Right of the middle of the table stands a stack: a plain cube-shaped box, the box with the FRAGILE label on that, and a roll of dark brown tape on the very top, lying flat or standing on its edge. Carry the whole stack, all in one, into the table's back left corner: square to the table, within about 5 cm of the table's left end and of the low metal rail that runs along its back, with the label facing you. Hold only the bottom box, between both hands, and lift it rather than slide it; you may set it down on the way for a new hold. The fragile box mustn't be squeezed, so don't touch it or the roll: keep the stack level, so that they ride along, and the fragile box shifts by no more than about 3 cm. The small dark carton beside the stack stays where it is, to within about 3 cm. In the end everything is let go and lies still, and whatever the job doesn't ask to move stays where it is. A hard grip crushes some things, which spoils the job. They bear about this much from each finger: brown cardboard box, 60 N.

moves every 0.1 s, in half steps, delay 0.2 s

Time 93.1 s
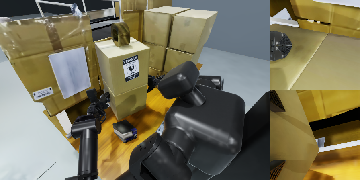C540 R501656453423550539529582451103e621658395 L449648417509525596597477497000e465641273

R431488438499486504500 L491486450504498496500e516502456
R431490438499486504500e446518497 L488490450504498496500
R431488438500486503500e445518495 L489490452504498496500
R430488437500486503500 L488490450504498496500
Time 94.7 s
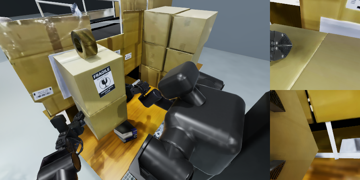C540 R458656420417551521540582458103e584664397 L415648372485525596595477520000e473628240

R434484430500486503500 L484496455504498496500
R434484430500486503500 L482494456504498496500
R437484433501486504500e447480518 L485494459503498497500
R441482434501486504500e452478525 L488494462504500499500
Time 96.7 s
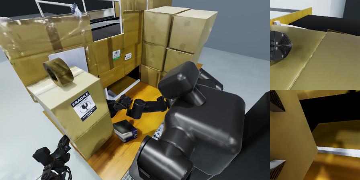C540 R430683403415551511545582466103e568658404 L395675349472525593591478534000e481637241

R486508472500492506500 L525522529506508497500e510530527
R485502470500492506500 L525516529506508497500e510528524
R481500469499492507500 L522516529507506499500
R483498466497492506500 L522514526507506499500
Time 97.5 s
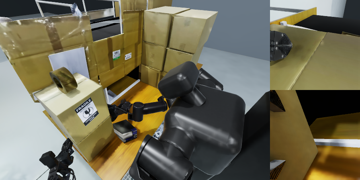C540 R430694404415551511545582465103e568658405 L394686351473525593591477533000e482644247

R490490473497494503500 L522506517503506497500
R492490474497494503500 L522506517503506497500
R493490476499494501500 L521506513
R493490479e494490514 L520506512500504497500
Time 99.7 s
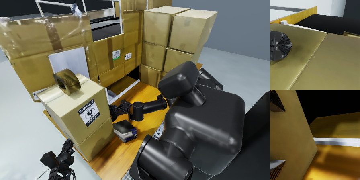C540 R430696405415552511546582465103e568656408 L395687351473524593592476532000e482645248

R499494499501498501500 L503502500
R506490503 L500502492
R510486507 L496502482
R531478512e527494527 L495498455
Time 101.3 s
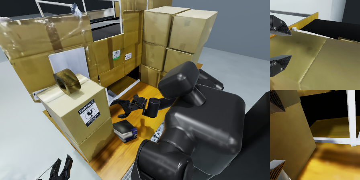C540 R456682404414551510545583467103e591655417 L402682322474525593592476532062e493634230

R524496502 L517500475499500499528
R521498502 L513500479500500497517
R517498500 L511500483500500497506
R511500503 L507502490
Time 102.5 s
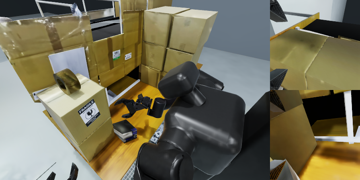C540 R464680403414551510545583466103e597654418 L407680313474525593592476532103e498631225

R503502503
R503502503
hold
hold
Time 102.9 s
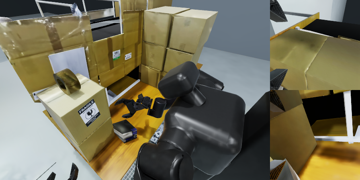C540 R464680403414551510545583466103e597654418 L407680313474525593592476532103e499631225

hold
hold
hold
hold
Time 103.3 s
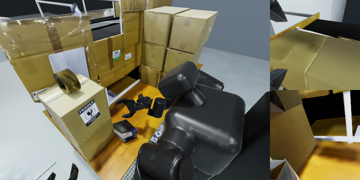C540 R464680403415551510545583466103e597654418 L407680313474525593592476532103e499631225

hold
hold
hold
hold
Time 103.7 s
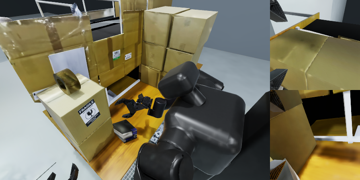C540 R464680403415551510545583466103e597654418 L408680313474525593592476532103e499631225

hold
hold
hold
hold
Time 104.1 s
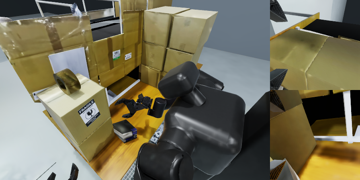C540 R464680403415551510545583466103e597654418 L408680313474525593592476532103e499631225

done
